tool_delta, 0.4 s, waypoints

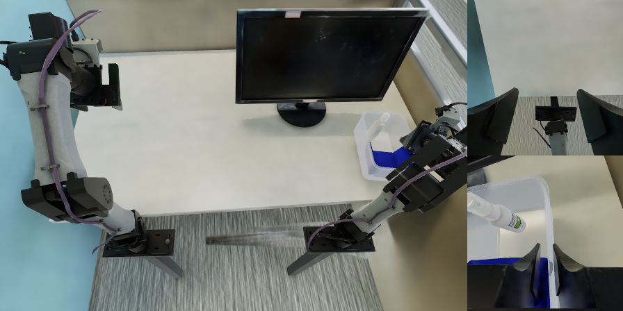R 593 740 502, 1 53 85, 97 20 -13, 18. L -333 539 465, -2 85 52, 100 0 4, 87. Camera 870, 1 86 51, 100 -2 0

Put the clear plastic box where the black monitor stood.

R489342504516505486482 L500500500500500500501
